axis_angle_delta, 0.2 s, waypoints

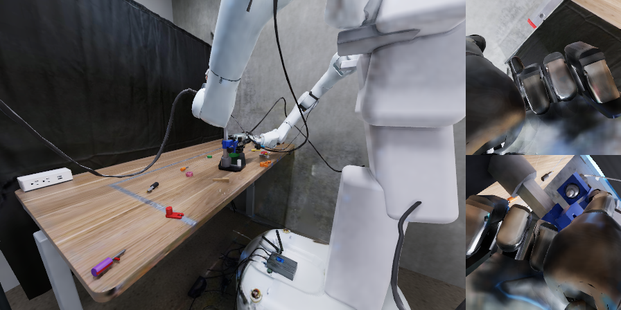R 470 80 123, -14 97 -22, -99 -14 1, 70, tips -31 -123 247, -31 -210 247, -5 -142 145, 21 -138 143, 37 -147 131. L 445 169 364, -6 -100 -2, 100 -6 -3, 40, tips -45 142 232, -45 192 230, -20 155 132, 0 156 130, 15 166 116. Camera 20 779 294, 52 -82 -26, -84 -54 0

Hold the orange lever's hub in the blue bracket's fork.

right position: 0.0 0.0 0.1; rotation: 0.98 0.09 0.20 0.5; gripper: 8.9; thumb: -0.3 0.8 -0.1; index: -0.2 -0.6 -0.1; middle: 0.0 0.0 0.0; ring: 0.0 0.0 0.0
left position: 0.0 0.0 0.0; rotation: -0.27 -0.22 -0.94 0.4; gripper: 4.2; thumb: 0.0 0.0 0.0; index: 0.0 0.0 0.0
